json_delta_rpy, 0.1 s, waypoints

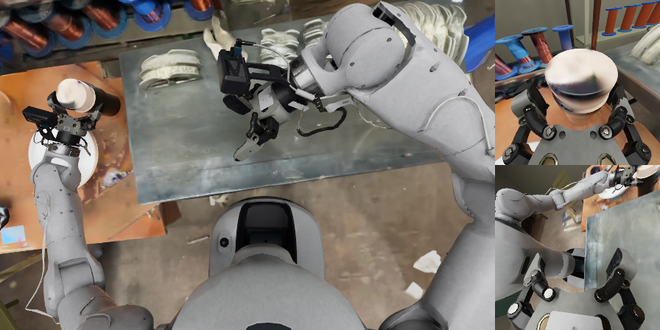R 367 69 379, -44 81 -38, 82 19 -54, 120. L 511 544 138, 97 -24 -7, -25 -97 -8, 119. Camera 303 1 836, 1 8 -100, 0 -100 -8

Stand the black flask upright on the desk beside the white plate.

{"right": {"position": {"x": 0.9, "y": 0.4, "z": 0.6}, "rotation": {"roll": -0.3, "pitch": -0.1, "yaw": -0.1}}, "left": {"position": {"x": -10.0, "y": 0.0, "z": 0.0}, "rotation": {"roll": 0.0, "pitch": 0.7, "yaw": 0.0}, "grip": 1.00}}
